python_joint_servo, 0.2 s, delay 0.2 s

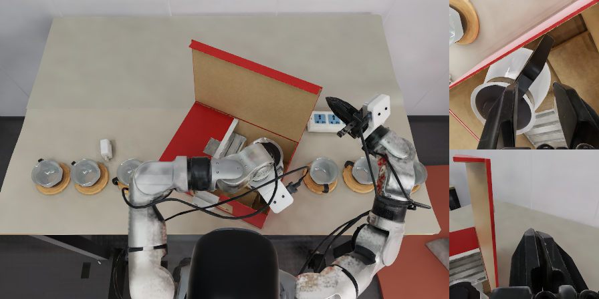R joints -52 -56 -4 22 46 33 50, 407 -191 281, 73 68 -3, 68 -73 -1, 0. L joints -108 29 -79 -3 -16 31 -73, 258 -62 153, 14 -20 -97, -55 80 -24, 30. Camera -6 5 876, 43 4 -90, 6 -100 -1
right.servo_j([-0.900, -0.974, -0.074, 0.378, 0.802, 0.579, 0.872])
right.gripper.move(0.000)
left.servo_j([-1.889, 0.514, -1.372, -0.061, -0.274, 0.548, -1.270])
left.gripper.move(0.030)

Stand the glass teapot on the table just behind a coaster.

left.servo_j([-1.941, 0.367, -1.441, 0.181, -0.160, 0.169, -1.370])
left.gripper.move(0.031)
